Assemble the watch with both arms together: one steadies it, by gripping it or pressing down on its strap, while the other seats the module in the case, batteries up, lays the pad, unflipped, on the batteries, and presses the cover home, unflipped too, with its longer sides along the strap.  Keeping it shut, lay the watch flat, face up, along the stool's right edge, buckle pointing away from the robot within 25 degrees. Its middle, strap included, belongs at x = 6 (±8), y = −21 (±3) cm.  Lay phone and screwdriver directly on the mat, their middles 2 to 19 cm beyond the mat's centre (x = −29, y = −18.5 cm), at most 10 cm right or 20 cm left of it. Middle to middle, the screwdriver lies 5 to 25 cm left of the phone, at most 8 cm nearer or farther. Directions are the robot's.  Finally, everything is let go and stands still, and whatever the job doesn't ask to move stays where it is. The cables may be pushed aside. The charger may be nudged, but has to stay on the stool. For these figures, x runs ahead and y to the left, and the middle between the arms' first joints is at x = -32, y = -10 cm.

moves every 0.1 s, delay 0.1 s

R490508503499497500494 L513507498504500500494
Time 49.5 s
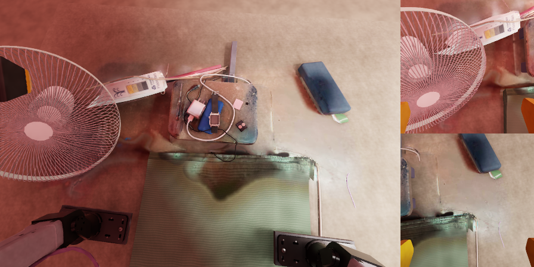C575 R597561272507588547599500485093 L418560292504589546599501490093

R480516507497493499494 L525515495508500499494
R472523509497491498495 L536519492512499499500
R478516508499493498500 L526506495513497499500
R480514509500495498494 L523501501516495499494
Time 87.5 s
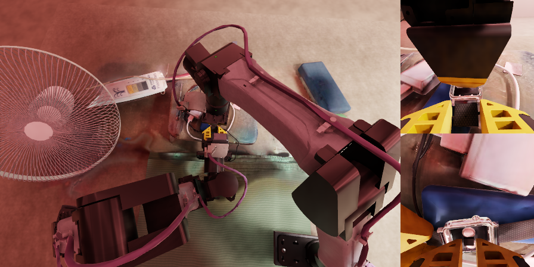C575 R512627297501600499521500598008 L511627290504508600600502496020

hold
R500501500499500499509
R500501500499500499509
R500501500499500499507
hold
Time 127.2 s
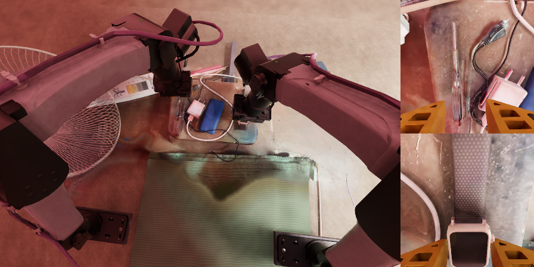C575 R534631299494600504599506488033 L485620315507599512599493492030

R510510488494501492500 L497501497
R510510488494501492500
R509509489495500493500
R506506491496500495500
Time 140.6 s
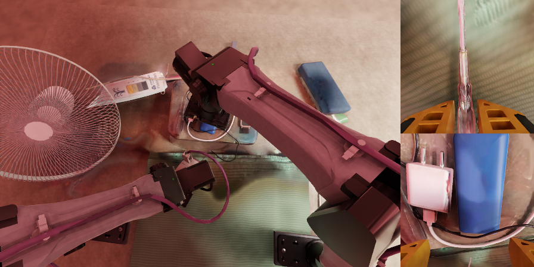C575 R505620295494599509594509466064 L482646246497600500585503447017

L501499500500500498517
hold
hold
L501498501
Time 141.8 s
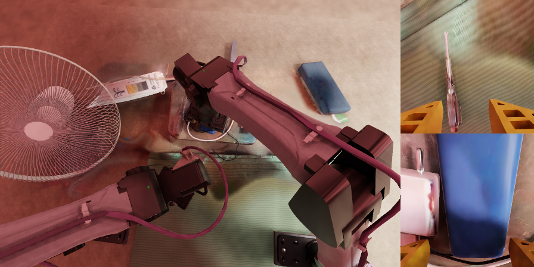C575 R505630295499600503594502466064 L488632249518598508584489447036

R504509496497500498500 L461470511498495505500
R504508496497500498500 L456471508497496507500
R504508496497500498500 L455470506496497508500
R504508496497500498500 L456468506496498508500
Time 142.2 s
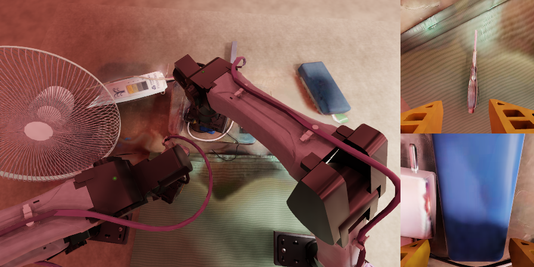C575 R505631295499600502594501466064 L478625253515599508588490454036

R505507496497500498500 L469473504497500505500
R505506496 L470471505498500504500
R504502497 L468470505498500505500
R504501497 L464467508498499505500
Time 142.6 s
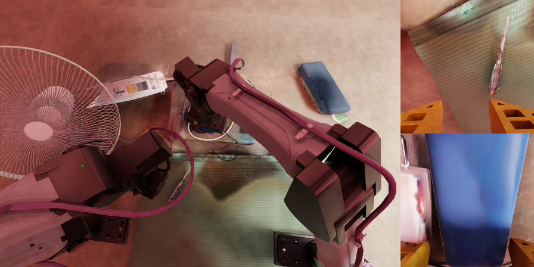C575 R506632295500600500594500466064 L468620255508600505591495458036

R504501497 L471470506499500504500
R504501498 L473473503499501504500
R504501498 L475476501499501504500
R504501497 L476476503499501503500
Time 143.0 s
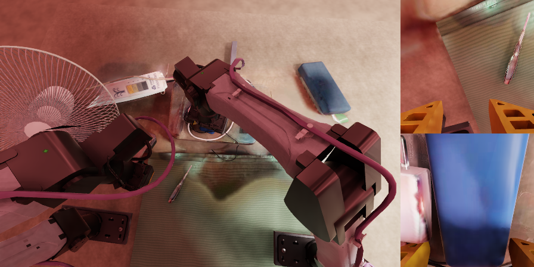C575 R506632295500600500594500466064 L459614257504600502592497461036

R503501497 L480477503500501502500
R503501497 L483479503500501502500
R503501497 L486481502
R503501498 L487481502
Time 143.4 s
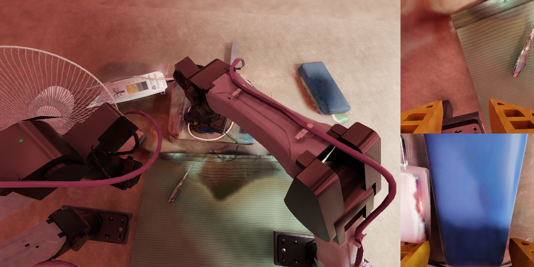C575 R506632294500600500594500466064 L454611258502600500593498463036

R502501498 L487482502501501502500
R501501499 L488481503
L488481503
L490483503
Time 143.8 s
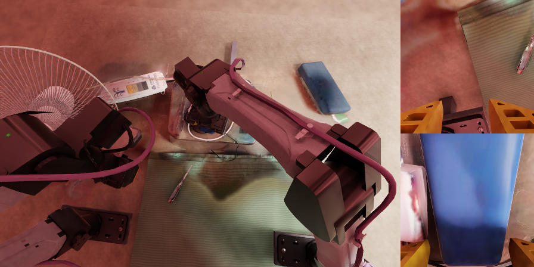C575 R506632294501600499594499466064 L452610258500600498593499463036

L492485502
L494486501503501501500
L495486502503501501500
L495486502503501500500
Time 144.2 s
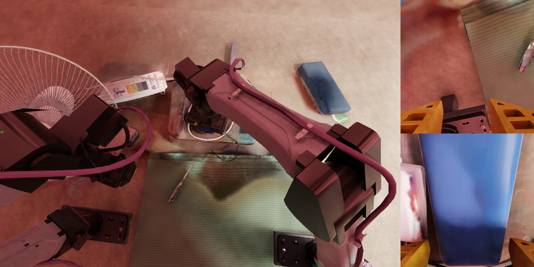C575 R506632294501600499594499466064 L451609258500600498593499463036

L495489502
L495494501
L497498500
hold
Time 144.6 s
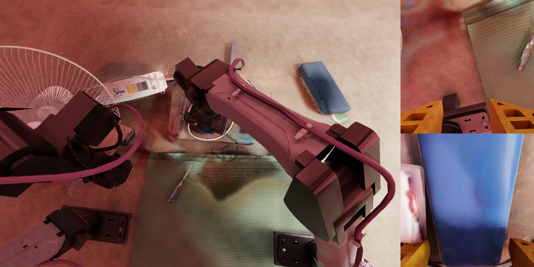C575 R506633294501600499594499466064 L450606259501600500593499462036

hold
hold
hold
R500500500501500500491
R500500500501500500491
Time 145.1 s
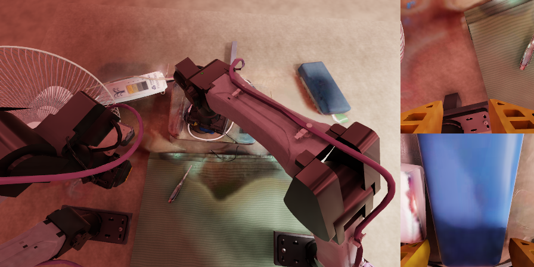C575 R506633294501600499594499466063 L449605259500600500593500462036

R500500500500500500482
R499498502501500500484
R499498502501500500487
R499498502501500500491
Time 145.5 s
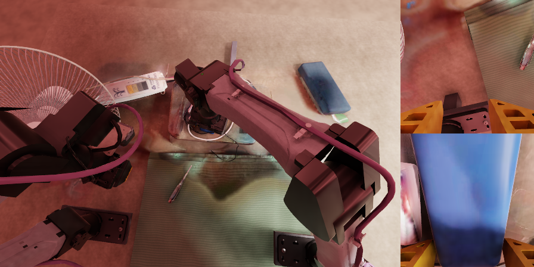C575 R507633293502600498594498466053 L449605259500600500593500462036

R499498502501500500491
R502495506501500500491
R505492510
R507488513
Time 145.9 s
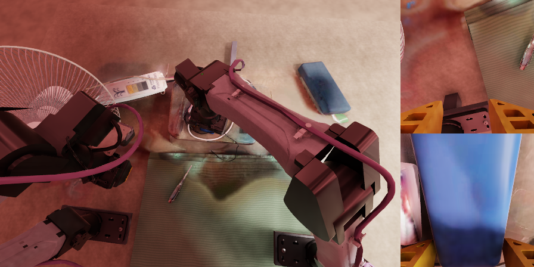C575 R507633293502600498594498466053 L449605259500600500593500462036

R509485514
R510477511
R509470508
R507466502
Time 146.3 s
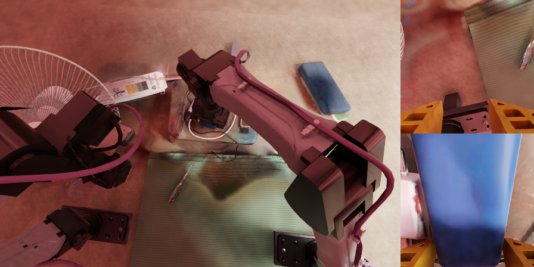C575 R508629297501600499594499466053 L449606259500600500593500462036

R506464497
R509471481500498499490
R511473468500496500490
R509475470501496501490
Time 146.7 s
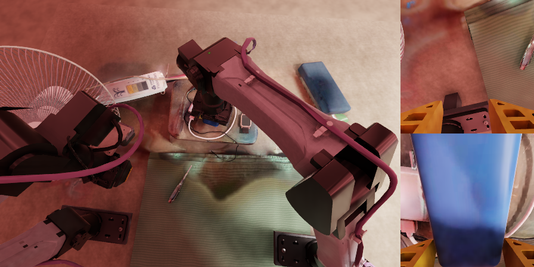C575 R510624294503600496594496466053 L449606259500600500593500462036

R502472472505496504490
R497477470507495505490
R498484461506494505490
R495485475507495505490
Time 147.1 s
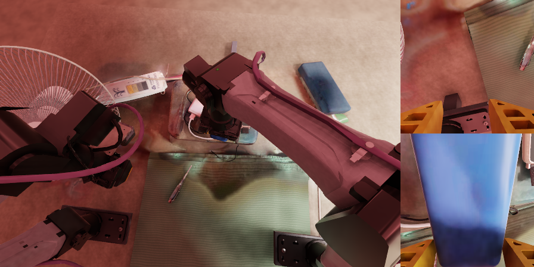C575 R515622282506600492595492470053 L450606259500600500593500462036

R494485478508496506490
R494486477509497507490
R499488466507496506490
R495486477507497506490
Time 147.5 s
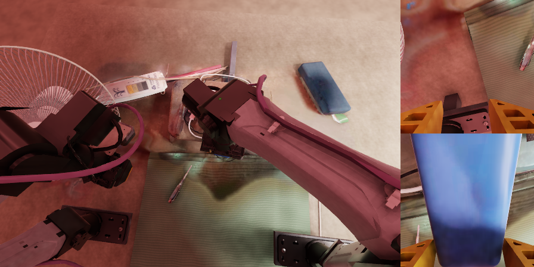C575 R516622270507600493597492476053 L450606259500600500593500462036

R494488478508498507490
R494493475507498507490
R498497466506497506490
R493502466507497508490
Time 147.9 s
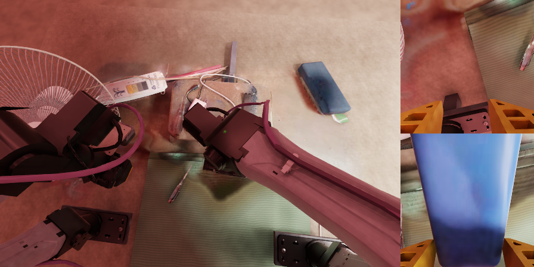C575 R518622259507600494598492482053 L450606259500600500593500462036

R490508470509498510490
R489506482508500510490
R485511486509501512490
R481516488509501514490
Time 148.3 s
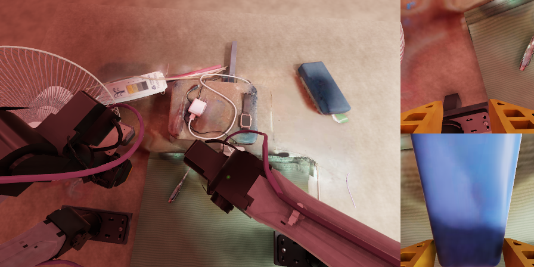C575 R519627247506600496599494487053 L450606259500600500593500462036

R483515489509501513490
R481516489508501513490
R479514493508501514490
R480512493508501513490
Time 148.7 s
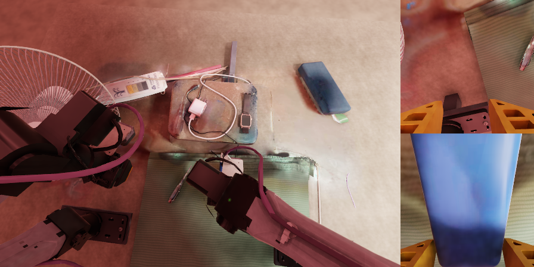C575 R519636241502600499599498488053 L450606259500600500593500462036

R484510496506501509490
R486507500504502507490
R489507502503502504490
R494510501501502501490
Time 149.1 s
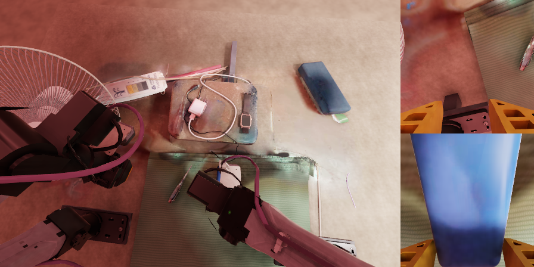C575 R517640238498600501599502489053 L450606259500600500593500462036

R498511499
R498509499500502500490
R497505500
R497506499501501501490
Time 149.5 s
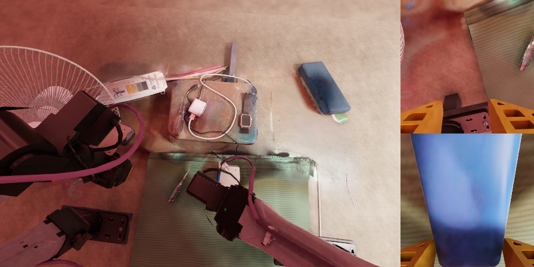C575 R518643237501600499599498489053 L450606259500600500593500462036

R498506499501501500490
R498507499
R498505500
R496502501
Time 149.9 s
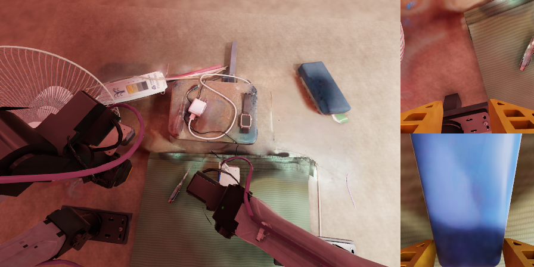C575 R518645237504600498599496489053 L450606259500600500593500462036

R496501501
R496501501
R496501501
R497501500
R497500500
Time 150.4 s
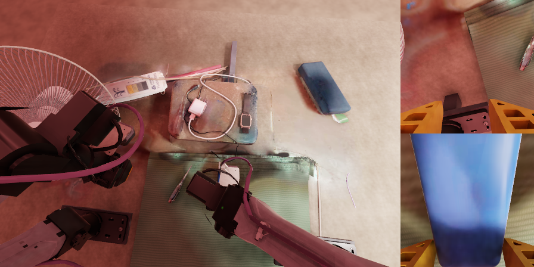C575 R518646237503600499599497488053 L450606259500600500593500462036

R498499501
R498498502
R499498502
R500498502
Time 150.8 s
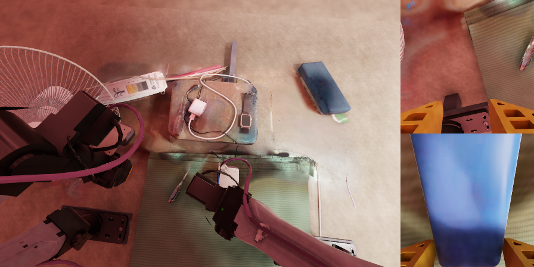C575 R518646237502600499599498488053 L450606259500600500593500462036

R500498501
hold
R500498501
hold
R499498501
R500499500
R500500499
R500500499500500500520
R500500500499500500520
